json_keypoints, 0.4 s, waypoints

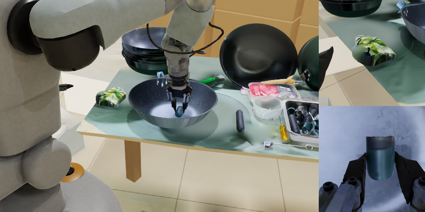R 555 -117 25, 23 8 -97, 30 -95 0, 29. L 307 209 150, 96 -15 -23, -16 -99 -2, 92. Camera -386 -689 674, 71 50 -50, 58 -81 1
{"right": {"points": [527.8, -125.7, 141.4, 547.6, -93.1, 25.0, 562.7, -140.2, 24.8]}, "left": {"points": [191.2, 227.7, 176.9, 297.5, 153.8, 148.9, 315.7, 264.5, 150.7]}}

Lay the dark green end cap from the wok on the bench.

{"right": {"points": [529.1, -125.7, 141.6, 552.2, -102.9, 25.2, 561.0, -130.4, 25.1]}}
